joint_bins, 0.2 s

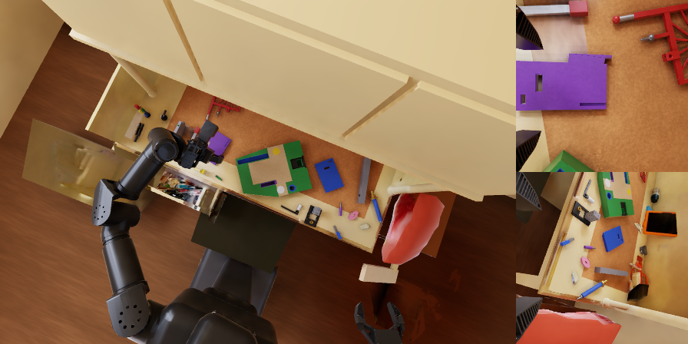R joints 35 -24 -79 -151 -28 71 70, 260 -443 220, 76 31 -57, 36 -93 -2, 94. L joints -69 49 -56 -73 115 79 47, 537 304 52, 26 -7 -96, -18 -98 2, 90. Camera 413 46 1126, 11 4 -99, 38 -93 0

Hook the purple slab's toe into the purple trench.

128 128 128 128 128 128 128 255 122 130 116 127 128 122 123 243
